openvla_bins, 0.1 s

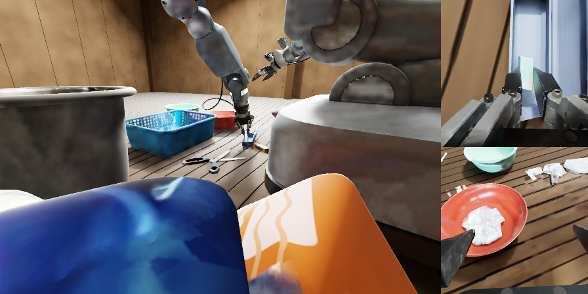R 214 -382 1150, -56 34 75, 73 -23 65, 101. L 127 -56 979, 21 70 68, 96 -3 -27, 13. Camera 330, 0 -94 -35

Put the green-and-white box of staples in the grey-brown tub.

128 128 128 128 128 128 255 127 120 124 126 126 129 0
